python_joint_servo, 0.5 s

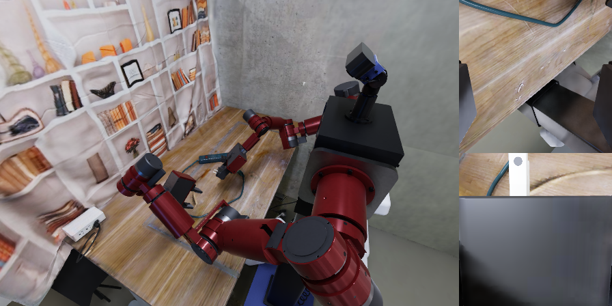R joints 153 -104 30 71 -148 73 48, 440 13 163, 50 45 -74, 42 -87 -24, 53. L joints -137 -98 95 -77 -51 123 -22, 444 231 214, -25 -63 -73, -22 -70 68, 57. Camera 94 628 831, 35 -71 -62, -90 -44 0
right.servo_j([2.677, -1.814, 0.523, 1.231, -2.585, 1.282, 0.839])
right.gripper.move(0.053)
left.servo_j([-2.400, -1.716, 1.665, -1.351, -0.883, 2.145, -0.376])
left.gripper.move(0.057)

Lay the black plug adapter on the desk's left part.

right.servo_j([2.664, -1.861, 0.536, 1.180, -2.593, 1.200, 0.745])
right.gripper.move(0.011)
left.servo_j([-2.446, -1.731, 1.677, -1.242, -0.903, 2.108, -0.329])
left.gripper.move(0.055)
